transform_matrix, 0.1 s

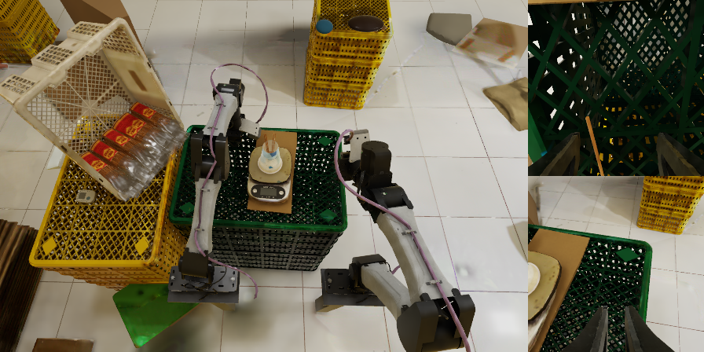R 314 -178 222, 82 14 -56, 17 -99 -1, 11. L 512 167 13, 1 1 -100, -99 11 -1, 51. Camera -142 39 958, 46 2 -89, 2 -100 -1
right matrix: 0.555 0.166 0.815 0.314 0.089 -0.986 0.140 -0.178 0.827 -0.005 -0.562 0.222; gripper: 0.011
left matrix: -0.114 -0.993 0.008 0.512 -0.993 0.114 0.007 0.167 -0.008 -0.007 -1.000 0.013; gripper: 0.051

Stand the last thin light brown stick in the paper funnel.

right matrix: 0.555 0.167 0.815 0.314 0.089 -0.986 0.142 -0.178 0.827 -0.007 -0.562 0.222
left matrix: -0.114 -0.994 0.000 0.510 -0.994 0.114 0.006 0.167 -0.006 0.001 -1.000 0.011; gripper: 0.019
